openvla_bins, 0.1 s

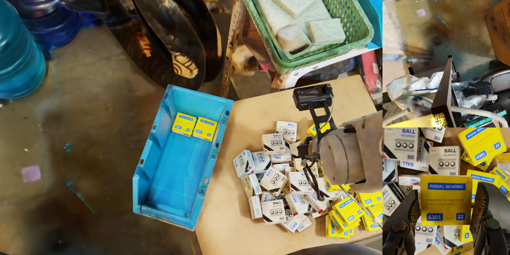R 257 36 930, 0 -4 100, 98 -18 -1, 50. L -375 21 572, -1 -23 97, 100 4 2, 121. Camera 1016, 0 -35 -94

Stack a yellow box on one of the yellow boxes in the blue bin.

117 125 128 130 131 132 17 128 128 128 128 128 128 255
